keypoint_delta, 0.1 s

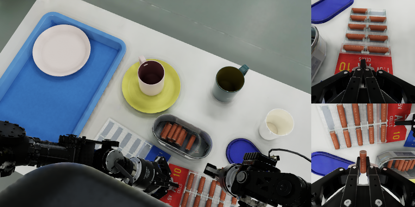R 174 904 107, -7 98 16, -91 -13 40, 14. L 51 982 94, 69 71 -16, -23 0 -97, 0. Camera 1000, 0 95 33, 100 0 0

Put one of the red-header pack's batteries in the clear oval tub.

R468503552488496525514498515
